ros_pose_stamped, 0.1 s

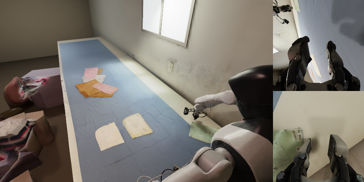R 555 -323 32, 19 -18 -96, 67 -69 26, 36. L 188 198 61, 44 -77 -46, -23 40 -89, 33. Camera -166 680 1077, 76 -35 -55, -42 -91 0
right_pose: {position: {x: 0.5547, y: -0.3233, z: 0.0321}, orientation: {x: 0.918, y: 0.374, z: 0.054, w: 0.121}}
right_gripper: {position: 0.0360}
left_pose: {position: {x: 0.1877, y: 0.1981, z: 0.0613}, orientation: {x: -0.222, y: 0.825, z: -0.502, w: 0.133}}
left_gripper: {position: 0.0326}

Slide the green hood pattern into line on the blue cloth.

right_pose: {position: {x: 0.5533, y: -0.3248, z: 0.0301}, orientation: {x: 0.918, y: 0.374, z: 0.052, w: 0.122}}
right_gripper: {position: 0.0355}
left_pose: {position: {x: 0.1911, y: 0.1961, z: 0.0658}, orientation: {x: -0.219, y: 0.822, z: -0.507, w: 0.136}}
left_gripper: {position: 0.0335}
